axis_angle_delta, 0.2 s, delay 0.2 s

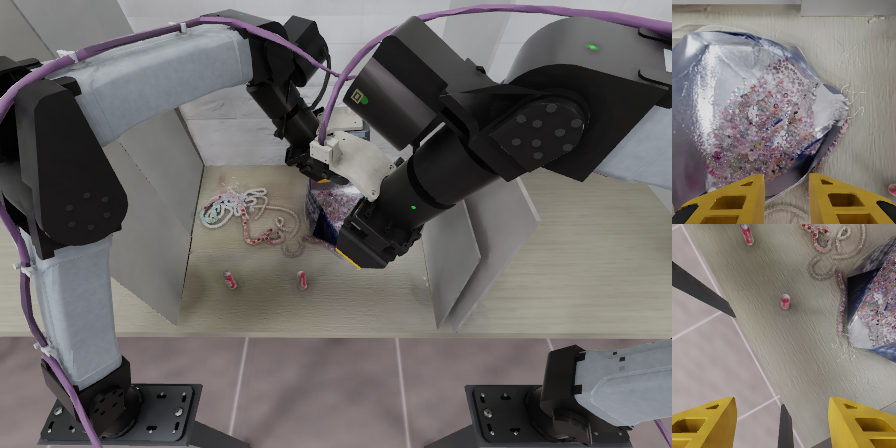R 155 -35 238, 23 43 -87, 87 -49 0, 42. L 345 2 165, 1 -48 -88, -100 1 -1, 18. Camera -81 -9 549, 62 1 -78, 0 -100 -1

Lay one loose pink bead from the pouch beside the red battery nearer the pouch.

right position: -3.4 -5.1 3.8; rotation: 0.87 -0.48 0.12 9.9; gripper: 4.4
left position: 1.6 -1.2 -2.4; rotation: 0.38 -0.01 -0.92 10.0; gripper: 1.7
